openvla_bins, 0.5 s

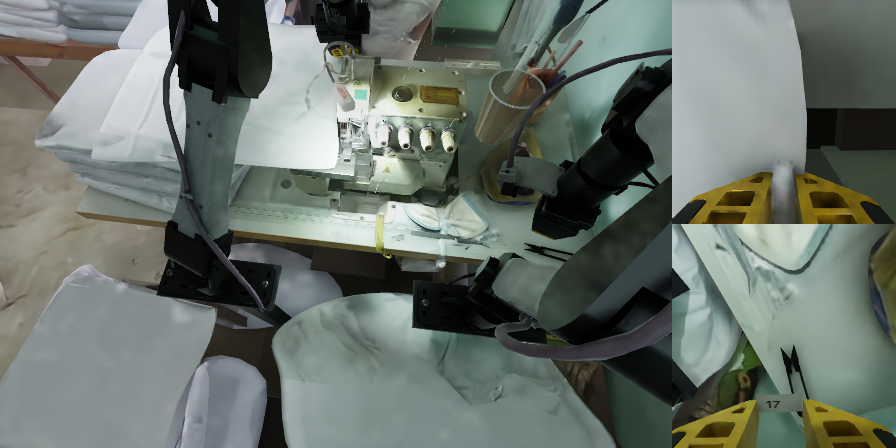R 335 -7 504, 6 44 90, 50 -79 35, 21. L 24 -359 652, 15 20 97, 99 4 -16, 8. Camera 581, -4 -41 -91

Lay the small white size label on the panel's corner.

84 119 102 126 112 98 55 128 128 128 129 129 128 64
